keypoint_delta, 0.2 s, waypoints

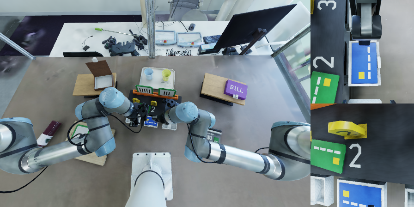R 5 669 131, -40 92 6, 91 40 -14, 0. L -103 641 143, 21 98 -3, -15 0 -99, 63. Camera 802, -1 94 35, 100 1 0

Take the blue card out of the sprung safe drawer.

R498507500504502500496498501 L505503500498500495500500504
